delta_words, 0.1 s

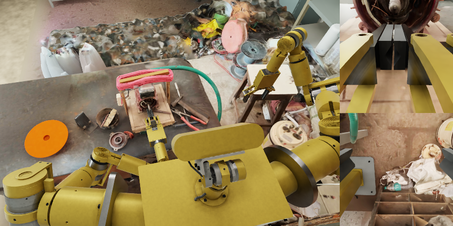R 443 941 681, -1 100 1, 98 1 22, 91. L -111 994 642, -25 26 93, 97 -1 26, 1. Camera 1075, 0 84 54, 100 0 0

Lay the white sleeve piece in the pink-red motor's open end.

R right 0 L left 2 away 5 tipaway 0 close 1
